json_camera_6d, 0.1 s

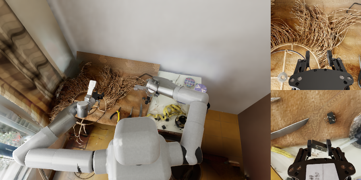R 100 90 1299, -9 45 89, 46 -77 44, 33. L -254 23 1128, 17 -36 92, 98 18 -11, 39. Camera 1224, 0 -50 -86
{"right": {"position": [0.100, 0.090, 1.299], "rotation": [-0.882, -0.450, 0.142, 0.463, -0.769, 0.440], "gripper": 0.033}, "left": {"position": [-0.254, 0.023, 1.128], "rotation": [0.126, -0.918, -0.377, 0.978, 0.179, -0.108], "gripper": 0.039}}

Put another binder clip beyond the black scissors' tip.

{"right": {"position": [0.066, 0.082, 1.305], "rotation": [-0.883, -0.447, 0.140, 0.460, -0.772, 0.439], "gripper": 0.000}, "left": {"position": [-0.254, 0.022, 1.128], "rotation": [0.126, -0.918, -0.376, 0.978, 0.178, -0.108], "gripper": 0.040}}
